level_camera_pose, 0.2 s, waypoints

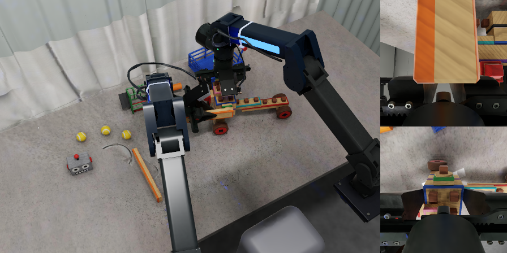R 96 909 819, 2 100 0, 99 -2 14, 63. L 63 905 711, 87 48 13, -15 -1 99, 15. Camera 1037, 0 81 59, 100 1 0
R524727455502600500599498514063 L516726428587548513485499599015

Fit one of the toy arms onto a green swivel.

R525728447505599488599497516022 L513725432584550522481489598000
